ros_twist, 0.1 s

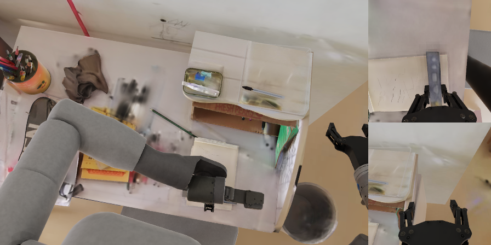R 464 -328 242, 79 21 -58, 26 -96 1, 72. L 230 -74 34, 3 -12 -99, -99 -16 -1, 24. Camera 140 -21 1105, 24 8 -97, 30 -95 0

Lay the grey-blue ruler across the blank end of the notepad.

right_twist: {linear: {x: 0.000, y: 0.000, z: 0.000}, angular: {x: 0.00, y: 0.00, z: 0.00}}
right_gripper: {position: 0.072}
left_twist: {linear: {x: -0.009, y: -0.002, z: -0.006}, angular: {x: 0.01, y: 0.03, z: 0.02}}
left_gripper: {position: 0.017}
